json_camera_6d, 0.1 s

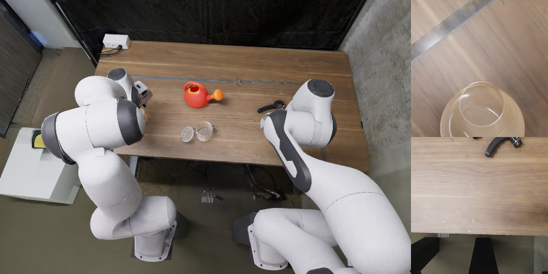R 294 -20 866, -2 39 92, 100 6 0, 78. L -334 -128 1139, 0 39 92, 69 -67 28, 78. Camera 1100, 0 -38 -92
{"right": {"position": [0.294, -0.020, 0.866], "rotation": [0.058, -0.921, 0.386, 0.998, 0.061, -0.004], "gripper": 0.078}, "left": {"position": [-0.334, -0.128, 1.139], "rotation": [-0.724, -0.636, 0.268, 0.690, -0.669, 0.278], "gripper": 0.078}}

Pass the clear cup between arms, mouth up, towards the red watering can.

{"right": {"position": [0.294, -0.020, 0.866], "rotation": [0.058, -0.921, 0.386, 0.998, 0.061, -0.004], "gripper": 0.078}, "left": {"position": [-0.335, -0.127, 1.146], "rotation": [-0.721, -0.638, 0.269, 0.692, -0.667, 0.276], "gripper": 0.078}}
